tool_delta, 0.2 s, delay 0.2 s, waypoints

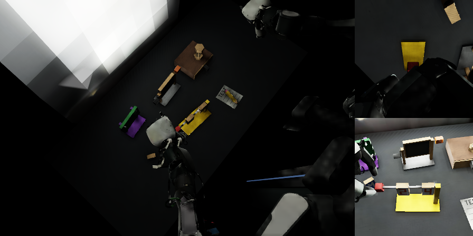R 317 820 632, -20 98 -8, -36 0 93, 54, tips -47 -112 68, -47 -32 74, -30 -74 2, -42 -74 -12, -52 -71 -29. L -11 869 213, 41 82 39, -69 0 72, 41, tips 10 -102 79, 11 -36 80, 18 -73 14, 36 -72 6, 55 -70 -2. Camera 1011, 0 96 29, 100 0 0

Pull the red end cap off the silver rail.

R500501499500500499506t500501500i500499500 L506498520502499499496t500500500i500499500
